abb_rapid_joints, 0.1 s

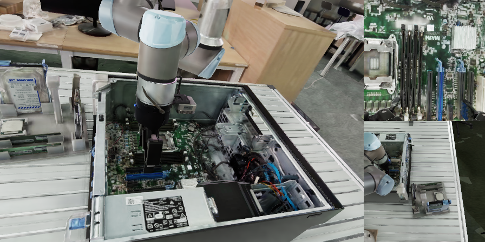R joints 54 -89 134 -144 -85 55, 426 -114 65, 16 0 -99, 99 -1 16, 87. Camera 763 -214 491, -70 34 -63, 25 94 23
MoveAbsJ [54.1,-88.8,134.5,-143.6,-85.5,55.4], vmax, fine, tool0;
g_MoveTo 86.7;

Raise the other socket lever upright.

MoveAbsJ [58.0,-93.9,132.9,-137.5,-86.0,59.2], vmax, fine, tool0;
g_MoveTo 86.6;
